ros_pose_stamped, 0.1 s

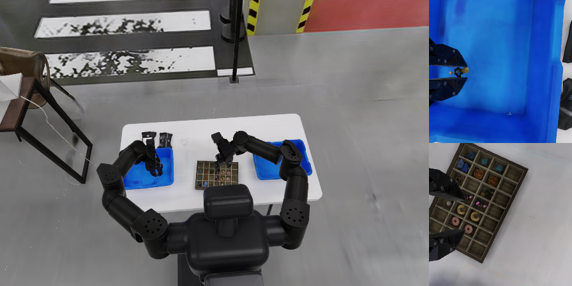R 438 -43 106, 5 1 -100, 34 -94 1, 50. L 454 340 39, -1 2 -100, 12 -99 -2, 17. Camera -160 44 1437, 50 -3 -87, -7 -100 0
right_pose: {position: {x: 0.4382, y: -0.0432, z: 0.1057}, orientation: {x: -0.985, y: -0.171, z: -0.025, w: 0.001}}
right_gripper: {position: 0.0498}
left_pose: {position: {x: 0.4540, y: 0.3396, z: 0.0391}, orientation: {x: -0.998, y: -0.058, z: 0.004, w: 0.009}}
left_gripper: {position: 0.0174}

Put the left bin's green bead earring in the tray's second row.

right_pose: {position: {x: 0.4244, y: -0.1051, z: 0.1208}, orientation: {x: -0.985, y: -0.173, z: -0.021, w: 0.003}}
right_gripper: {position: 0.0506}
left_pose: {position: {x: 0.4560, y: 0.3273, z: 0.0697}, orientation: {x: -0.998, y: -0.056, z: 0.001, w: 0.004}}
left_gripper: {position: 0.0103}
